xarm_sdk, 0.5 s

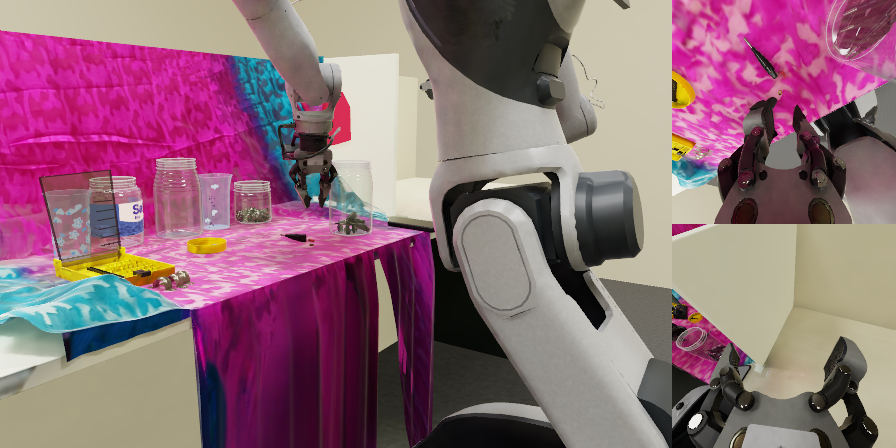R 351 -452 340, 89 37 -28, 37 -93 -3, 121. L 319 70 90, 8 -8 -99, -63 -78 2, 21. Camera -429 1017 274, 58 -79 -19, -81 -59 0
right.set_servo_cartesian([351.2, -452.5, 339.7, -173.5, -73.8, 15.6])
right.set_gripper_position(850)
left.set_servo_cartesian([319.4, 70.4, 90.2, 179.1, -6.5, -38.7])
left.set_gripper_position(146)

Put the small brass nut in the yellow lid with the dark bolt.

left.set_servo_cartesian([318.3, 79.4, 69.9, 179.6, -1.9, -36.0])
left.set_gripper_position(151)
